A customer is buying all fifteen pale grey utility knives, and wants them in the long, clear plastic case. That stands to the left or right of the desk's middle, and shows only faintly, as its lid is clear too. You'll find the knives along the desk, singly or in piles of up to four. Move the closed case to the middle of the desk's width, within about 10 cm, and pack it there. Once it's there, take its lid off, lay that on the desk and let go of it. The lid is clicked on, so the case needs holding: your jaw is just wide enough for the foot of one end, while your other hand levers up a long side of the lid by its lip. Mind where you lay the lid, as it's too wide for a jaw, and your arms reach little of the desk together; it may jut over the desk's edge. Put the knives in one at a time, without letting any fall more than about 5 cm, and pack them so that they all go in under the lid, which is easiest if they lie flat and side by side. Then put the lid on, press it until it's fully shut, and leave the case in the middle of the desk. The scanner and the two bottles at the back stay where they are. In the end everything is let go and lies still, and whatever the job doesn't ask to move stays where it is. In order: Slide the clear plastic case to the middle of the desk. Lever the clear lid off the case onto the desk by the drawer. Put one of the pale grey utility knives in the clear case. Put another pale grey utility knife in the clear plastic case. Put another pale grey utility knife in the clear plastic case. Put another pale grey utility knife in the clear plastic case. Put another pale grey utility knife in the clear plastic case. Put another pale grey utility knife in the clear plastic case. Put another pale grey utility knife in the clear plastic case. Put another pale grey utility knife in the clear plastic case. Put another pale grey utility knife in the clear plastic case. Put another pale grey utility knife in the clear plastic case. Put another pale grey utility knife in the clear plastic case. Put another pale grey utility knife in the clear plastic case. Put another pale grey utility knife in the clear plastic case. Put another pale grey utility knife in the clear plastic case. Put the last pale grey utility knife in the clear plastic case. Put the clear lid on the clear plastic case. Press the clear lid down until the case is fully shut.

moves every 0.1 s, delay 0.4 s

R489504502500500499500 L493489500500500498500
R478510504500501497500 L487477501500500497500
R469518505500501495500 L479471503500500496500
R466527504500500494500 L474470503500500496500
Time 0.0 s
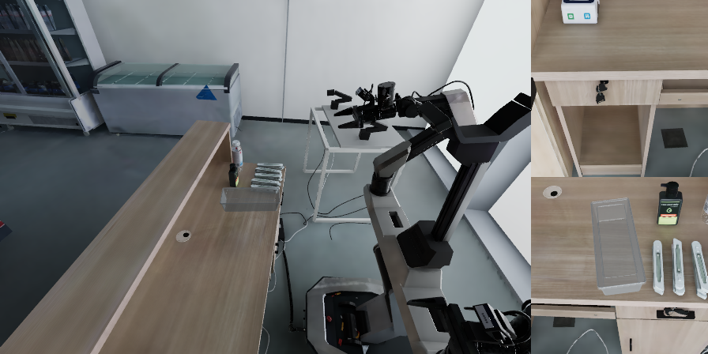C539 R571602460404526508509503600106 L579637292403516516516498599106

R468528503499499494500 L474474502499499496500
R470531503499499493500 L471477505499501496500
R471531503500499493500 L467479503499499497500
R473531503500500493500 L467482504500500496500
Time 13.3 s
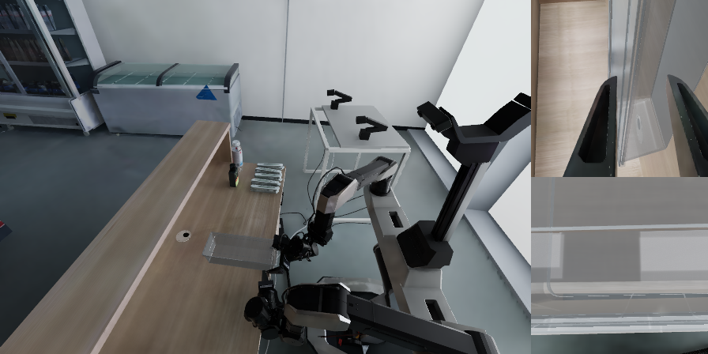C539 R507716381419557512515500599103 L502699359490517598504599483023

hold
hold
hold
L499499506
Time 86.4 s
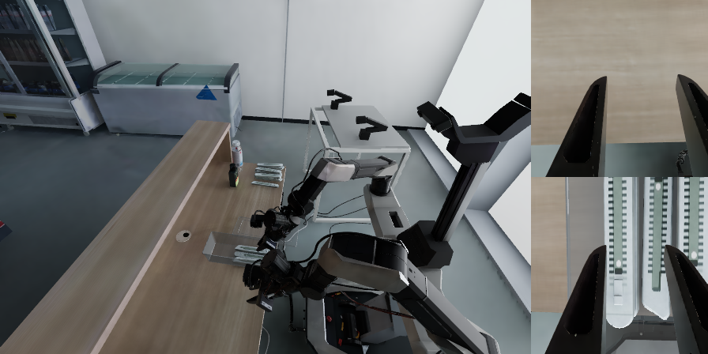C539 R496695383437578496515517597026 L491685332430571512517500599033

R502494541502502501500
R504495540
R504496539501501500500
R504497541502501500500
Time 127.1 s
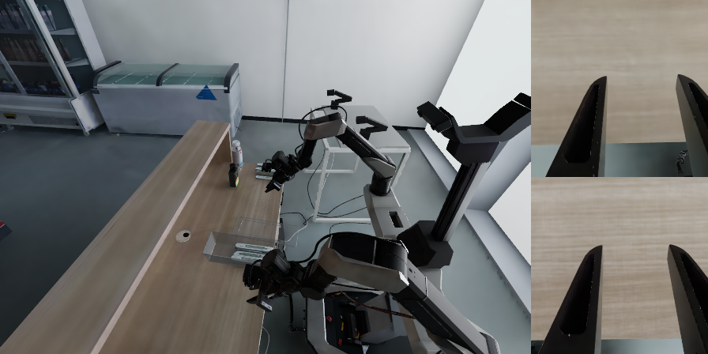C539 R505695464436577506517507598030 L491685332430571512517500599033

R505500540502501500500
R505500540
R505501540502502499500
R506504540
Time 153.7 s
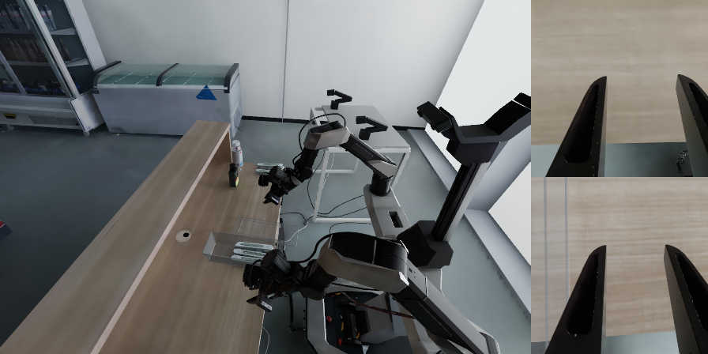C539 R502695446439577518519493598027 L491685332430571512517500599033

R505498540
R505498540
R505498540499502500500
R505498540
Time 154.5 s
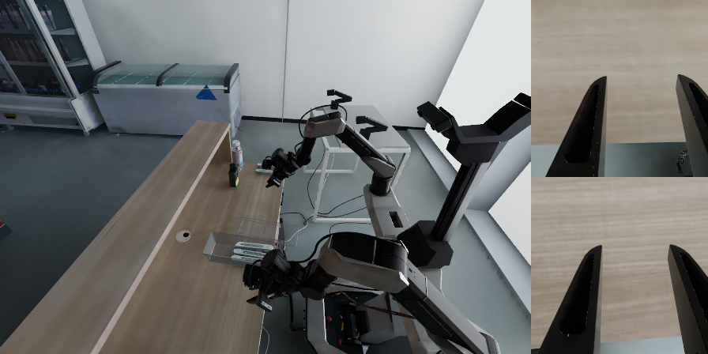C539 R506695474439577516521496598031 L491685332430571512517500599033

R504499540499501501500
R505502540
R506502540499502500500
R505503539
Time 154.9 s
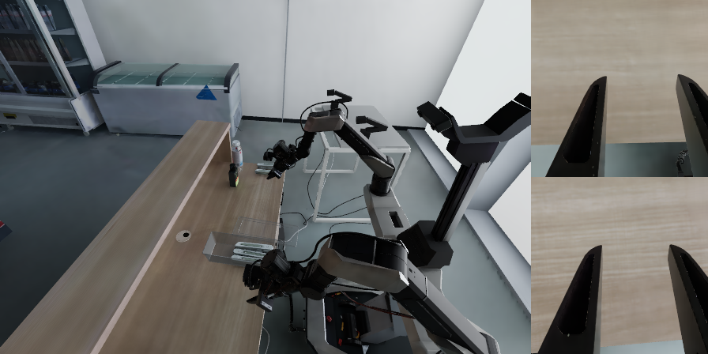C539 R507693488438576516522497597031 L491685332430571512517500599033

R505504538
R505504536499501500500
R504504525
R504507519
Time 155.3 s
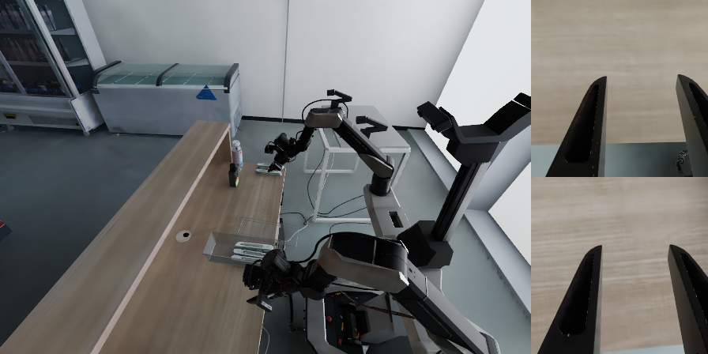C539 R508693503437576516523499597031 L491685332430571512517500599033

R503510515
R503511513
R503511513
R502508510
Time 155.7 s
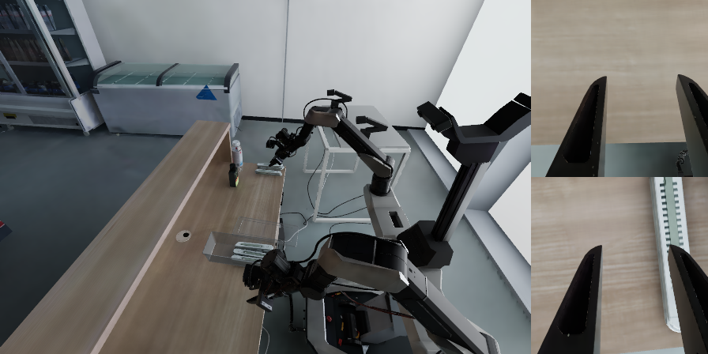C539 R509693514437576516524500597031 L491685332430571512517500599033

R502507508
R502506507
R502506507
R501506507
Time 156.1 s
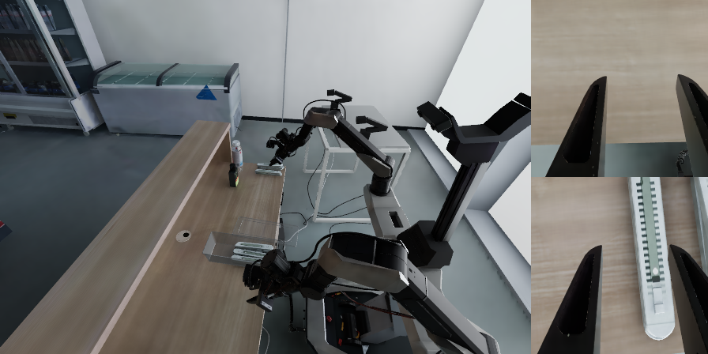C539 R510696519437576516524500597031 L491685332430571512517500599033

R501505506
R501504503
R501502501
hold
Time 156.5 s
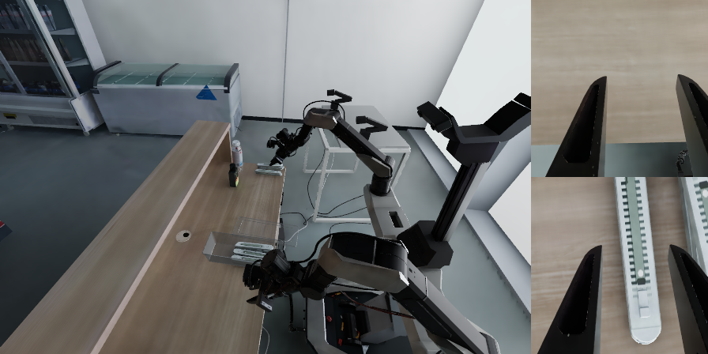C539 R510698522437576516524500597031 L491685332430571512517500599033

hold
hold
R503511499499497500500
R507521498499494499500
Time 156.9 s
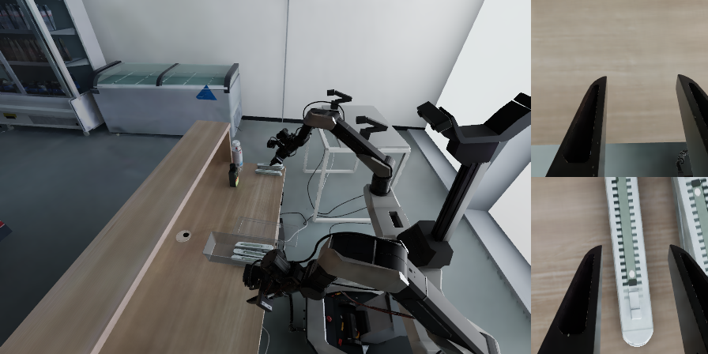C539 R511699524437576516524500597031 L491685332430571512517500599033

R510532499499494498500
R509536499499495499500
R506533499
R505528498
R503516498499500499469
R501507498500500499469
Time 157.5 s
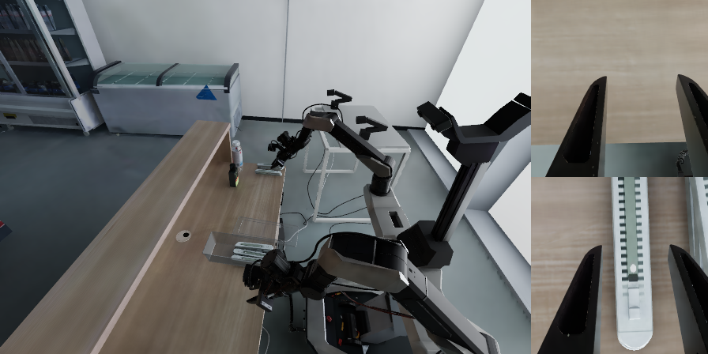C539 R512705523436576511517500599031 L491685332430571512517500599033

R500501499500500500479
R499501499500499500479
R499501499500500500479
R499484495
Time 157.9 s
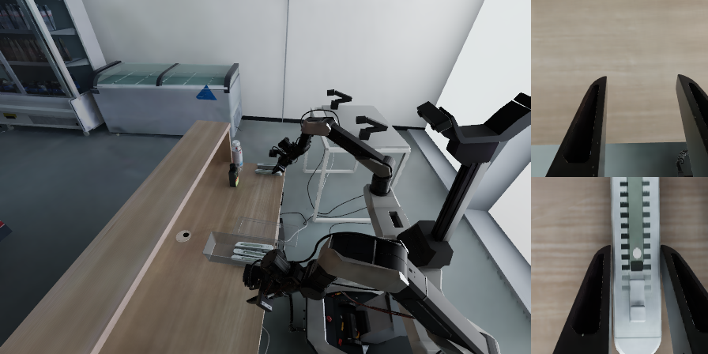C539 R514714523437577509515501599022 L491685332430571512517500599033

R499468490
R494459474
R487456460502499502490
R486464453501497502490
R488472456500497502490
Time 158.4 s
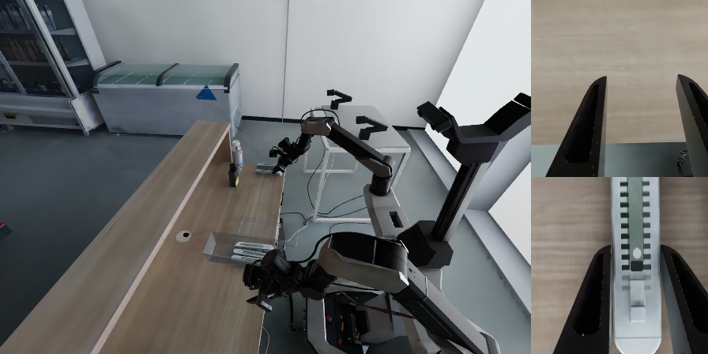C539 R515713522438578509516502599022 L491685332430571512517500599033

R491476463
R492482463
R492485459
R492488458
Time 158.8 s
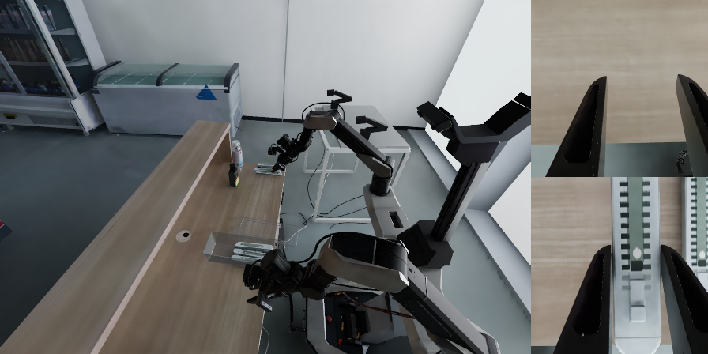C539 R512701509438578509515502599022 L491685332430571512517500599033

R493491458499499501490
R492493458
R493494459499499501490
R493495458
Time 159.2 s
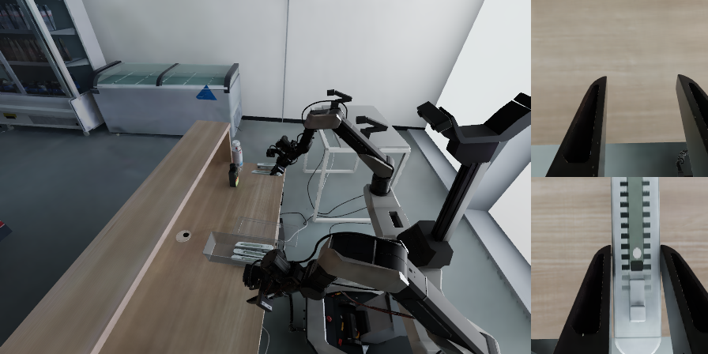C539 R510696496438578509516501599022 L491685332430571512517500599033

R494495458499499501490
R494495458498498502490
R494495457
R494495458
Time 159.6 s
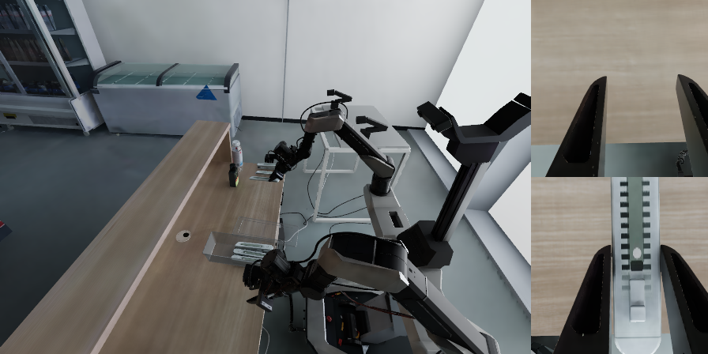C539 R508695482438578508517503599022 L491685332430571512517500599033

R494495458499499501490
R494496457
R493496458498499501490
R493496458
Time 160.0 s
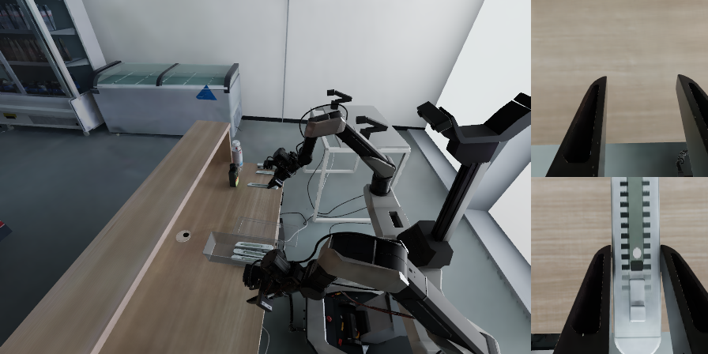C539 R506695467437578507517504599022 L491685332430571512517500599033

R494496458
R494497457499498501490
R494498457
R495499458498499500490
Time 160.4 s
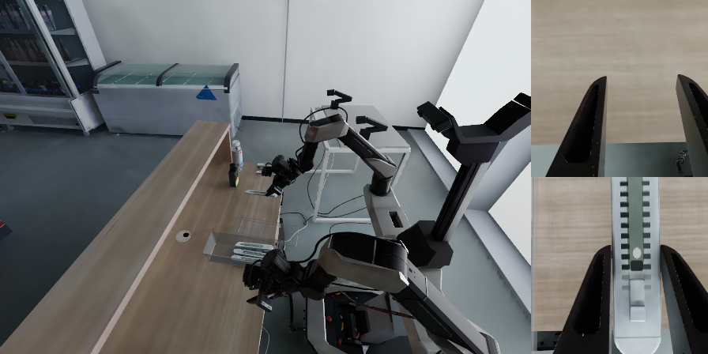C539 R504694453436577506517506598022 L491685332430571512517500599033

R495499457
R495499458
R495499457499499501490
R495499457
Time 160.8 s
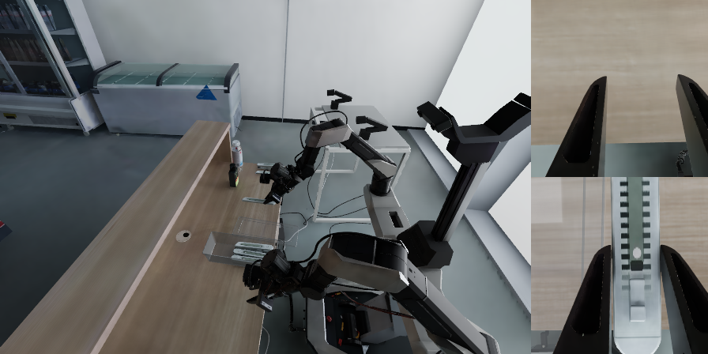C539 R502693440436576505516507598022 L491685332430571512517500599033

R495499458498498501490
R495499457
R496499459
R496499458499499500490
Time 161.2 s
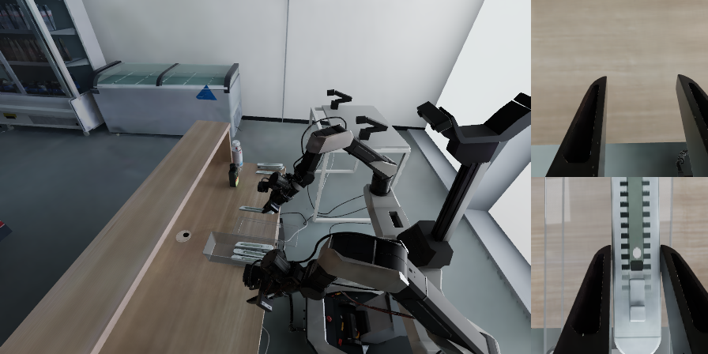C539 R500693424436577504517509598022 L491685332430571512517500599033

R496500457498499501490
R496500457
R497501458499499500490
R497501458
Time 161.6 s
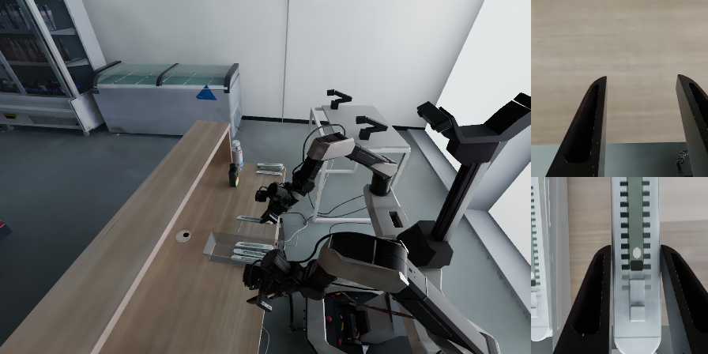C539 R498692410436577502517511598022 L491685332430571512517500599033

R496501462498499501490
R497502467
R499503474
R499505479
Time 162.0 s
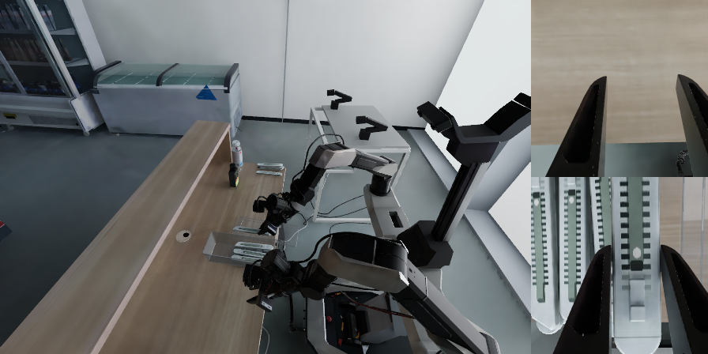C539 R497692395436576501517513598022 L491685332430571512517500599033

R499507483
R499508487
R500507489
R500505490
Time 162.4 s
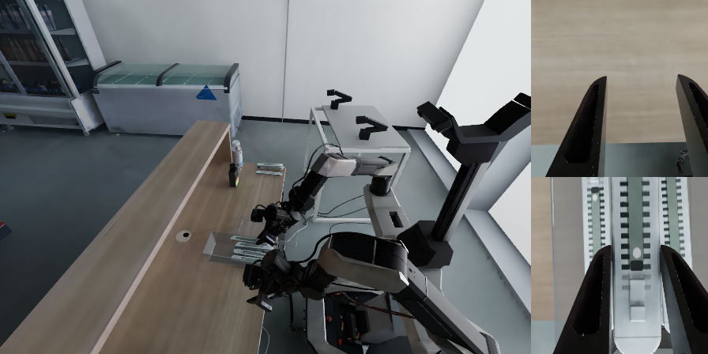C539 R495692384435576500516514598022 L491685332430571512517500599033

R500503490
R500503490
R500503490
R501503492
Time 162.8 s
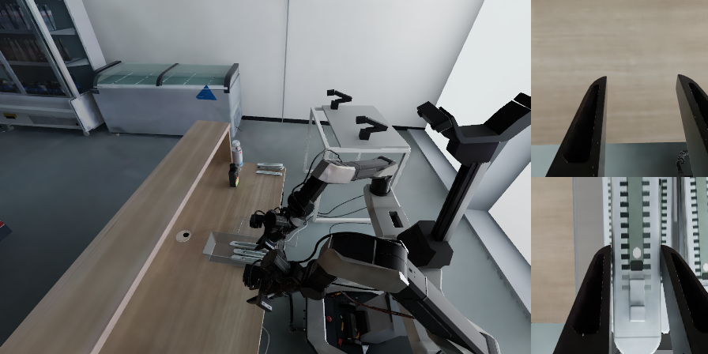C539 R495694380435576500516514598022 L491685332430571512517500599033

R501502495
R501500497
R500498498
R500497498
